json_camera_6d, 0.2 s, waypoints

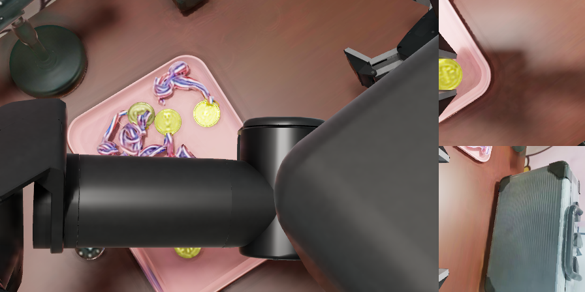R 182 -152 838, -60 -44 66, 69 -71 14, 107. L 61 94 897, 0 19 98, -2 98 -19, 36. Camera 946, 0 -18 -98
{"right": {"position": [0.182, -0.152, 0.838], "rotation": [-0.411, -0.541, -0.734, 0.686, -0.714, 0.142], "gripper": 0.107}, "left": {"position": [0.061, 0.094, 0.897], "rotation": [1.000, 0.016, 0.001, -0.016, 0.982, -0.186], "gripper": 0.036}}

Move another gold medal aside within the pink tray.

{"right": {"position": [0.182, -0.152, 0.838], "rotation": [-0.411, -0.541, -0.734, 0.686, -0.714, 0.142], "gripper": 0.107}, "left": {"position": [0.067, 0.089, 0.883], "rotation": [1.000, 0.019, -0.005, -0.019, 0.984, -0.179], "gripper": 0.027}}
